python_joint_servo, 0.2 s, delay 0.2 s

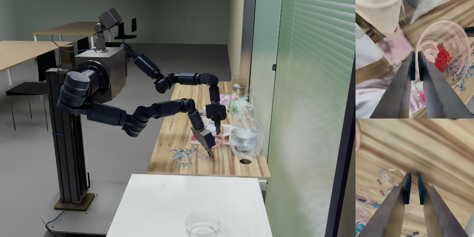R joints 156 -116 18 29 40 -66 -151, 564 -50 25, 37 11 -92, 46 -88 8, 11. L joints -142 -101 119 -45 -35 77 2, 599 164 65, 13 -43 -89, -50 -81 32, 5. Camera 573 -1774 854, -10 93 -34, 99 11 0
right.servo_j([2.721, -2.029, 0.316, 0.498, 0.697, -1.161, -2.642])
right.gripper.move(0.011)
left.servo_j([-2.483, -1.760, 2.076, -0.790, -0.617, 1.346, 0.028])
left.gripper.move(0.005)

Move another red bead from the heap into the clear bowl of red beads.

right.servo_j([2.768, -2.065, 0.365, 0.379, 0.801, -1.144, -2.762])
right.gripper.move(0.012)
left.gripper.move(0.001)
